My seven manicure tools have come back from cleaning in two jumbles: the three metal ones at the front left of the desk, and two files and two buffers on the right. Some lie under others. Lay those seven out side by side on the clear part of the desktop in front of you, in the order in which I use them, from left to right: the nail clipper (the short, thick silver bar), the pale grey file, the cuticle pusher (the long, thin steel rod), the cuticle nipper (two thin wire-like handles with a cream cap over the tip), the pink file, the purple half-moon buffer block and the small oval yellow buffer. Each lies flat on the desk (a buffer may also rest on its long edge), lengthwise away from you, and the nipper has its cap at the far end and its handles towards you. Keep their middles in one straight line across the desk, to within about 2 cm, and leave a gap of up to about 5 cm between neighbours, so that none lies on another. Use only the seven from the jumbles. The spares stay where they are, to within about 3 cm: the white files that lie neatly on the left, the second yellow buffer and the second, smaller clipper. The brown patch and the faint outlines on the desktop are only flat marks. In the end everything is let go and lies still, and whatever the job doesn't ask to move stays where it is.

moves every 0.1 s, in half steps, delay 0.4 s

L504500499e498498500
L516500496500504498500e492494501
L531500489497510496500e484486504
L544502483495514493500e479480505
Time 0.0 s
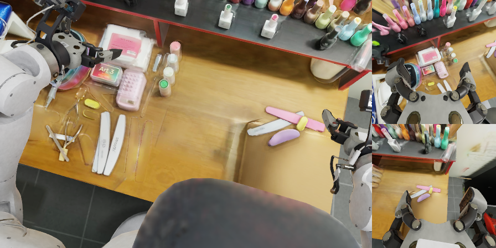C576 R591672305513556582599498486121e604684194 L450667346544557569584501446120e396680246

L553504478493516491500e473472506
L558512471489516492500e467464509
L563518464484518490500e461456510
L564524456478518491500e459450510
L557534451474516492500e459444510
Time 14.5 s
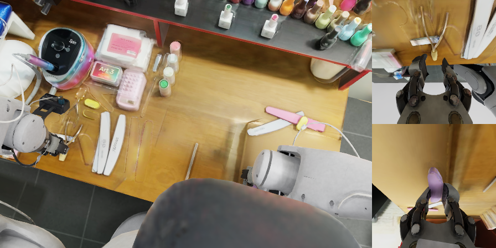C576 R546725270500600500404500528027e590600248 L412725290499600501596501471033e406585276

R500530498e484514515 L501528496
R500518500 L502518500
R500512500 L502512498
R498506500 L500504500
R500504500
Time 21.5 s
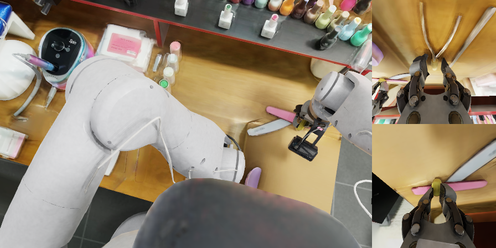C576 R584734314500600501413500550014e589617254 L518735287503598519401500515031e476605286

R504500499
R504500499
R504498499
hold
hold
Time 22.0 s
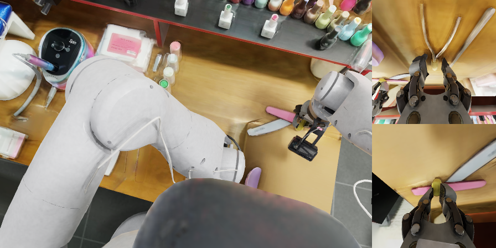C576 R584734313500600500413500550014e589617254 L518735287503598518401500515032e476605286

hold
hold
hold
hold
hold
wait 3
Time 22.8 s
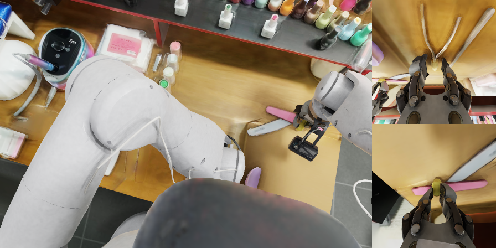C576 R584734313500600500413500550014e589617255 L518734287503598518401500515032e476605286

hold
R500488500 L500484500500500500495
R500474500 L500466500500500500495
R497446496 L483438505500492500500
R496428488 L460420506500484500500e443434501
R475438453500492502490 L417438515498466498500e420438506
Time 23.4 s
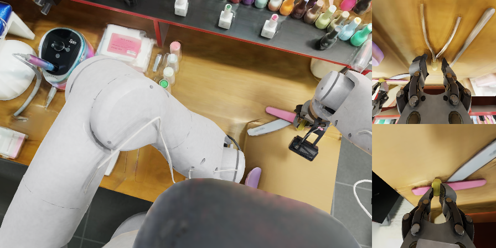C576 R584733313500600499413500550014e589615254 L517733287503598518401500515030e474603286

R455456420498486502490 L383462516494452499500
R441480396496486503490 L357486520494446501500
R439490396498486502490 L360496522496446499500
R436502390494484503490 L355500519494444499500
R439506392494484503490e528486469 L357500518494444499500e399478491
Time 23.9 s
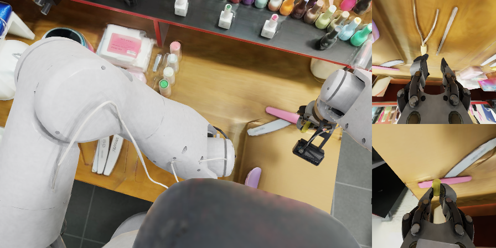C576 R580721304500600498411501545014e591604248 L502719289499599515400501492027e460592287

R444516397496486503490e527502480 L357502518494444499500e402478483
R443524406497486505490 L357500518494444499500
R458526428496490503490 L357500516495444497500
R470526448496494503490 L359500518495444495500
R484516474 L357502516495442495500
